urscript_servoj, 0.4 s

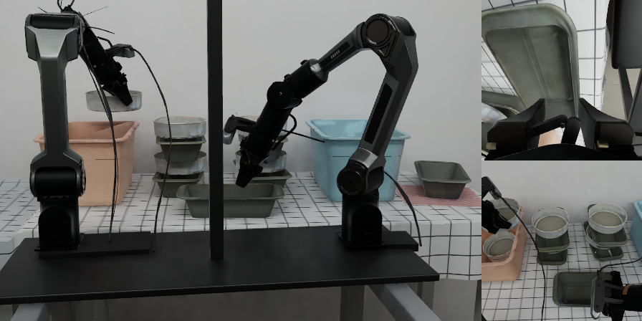R joints 52 73 -35 -2 25 -33, 184 -70 106, 30 39 -87, -95 15 -26, 41. L joints 1 88 -83 -33 71 65, 367 223 264, 36 -46 -81, 82 58 4, 6. Camera -1043 -22 414, 98 -3 -22, -3 -100 0
servoj([0.9018, 1.2759, -0.6044, -0.0326, 0.4371, -0.5792]) # right
rq_move(151) # right
servoj([0.0147, 1.5320, -1.4489, -0.5750, 1.2311, 1.1385]) # left
rq_move(241) # left

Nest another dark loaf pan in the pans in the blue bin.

servoj([1.0005, 1.3367, -0.5555, -0.0431, 0.3102, -0.6153]) # right
rq_move(149) # right
servoj([0.2208, 1.6266, -1.4176, -0.7252, 1.2104, 1.1969]) # left
rq_move(255) # left
